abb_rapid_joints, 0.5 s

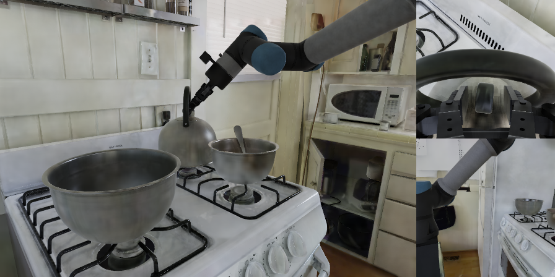R joints -220 -41 59 -126 -50 -62, 837 -322 216, 60 33 -73, 48 -88 0, 36. Camera 392 366 315, 47 -85 -23, -88 -48 0
MoveAbsJ [-220.0,-41.5,58.8,-125.9,-50.5,-62.0], vmax, fine, tool0;
g_MoveTo 35.6;

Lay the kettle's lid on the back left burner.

MoveAbsJ [-221.0,-43.6,59.3,-123.0,-50.1,-63.8], vmax, fine, tool0;
g_MoveTo 0.0;
